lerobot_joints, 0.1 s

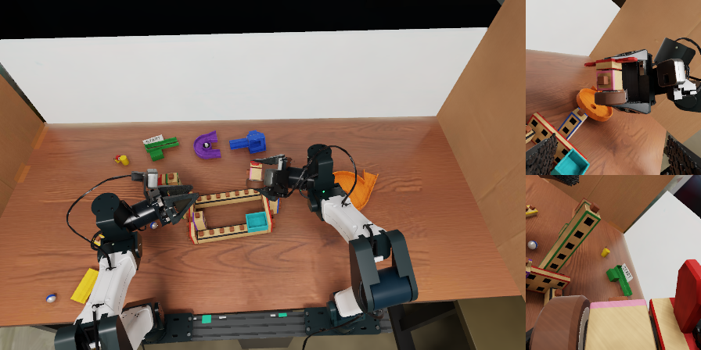R joints 13 83 48 21 -61 -55, 335 -33 255, 29 95 -14, 70 -11 71, 71. L joints 9 57 26 34 73 -40, 266 135 281, 46 -89 1, -73 -37 58, 70. Camera -150 -30 964, 56 -2 -83, -4 -100 0
{"right_j1.pos": 12.5, "right_j2.pos": 83.1, "right_j3.pos": 47.5, "right_j4.pos": 21.3, "right_j5.pos": -61.4, "right_j6.pos": -54.9, "right_grip.pos": 69, "left_j1.pos": 9.2, "left_j2.pos": 57.4, "left_j3.pos": 26.3, "left_j4.pos": 34.0, "left_j5.pos": 73.3, "left_j6.pos": -39.6, "left_grip.pos": 68}

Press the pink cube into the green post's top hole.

{"right_j1.pos": 14.3, "right_j2.pos": 84.9, "right_j3.pos": 50.0, "right_j4.pos": 20.1, "right_j5.pos": -61.2, "right_j6.pos": -52.9, "right_grip.pos": 29, "left_j1.pos": 15.2, "left_j2.pos": 46.8, "left_j3.pos": 22.4, "left_j4.pos": 25.5, "left_j5.pos": 72.6, "left_j6.pos": -31.8, "left_grip.pos": 68}
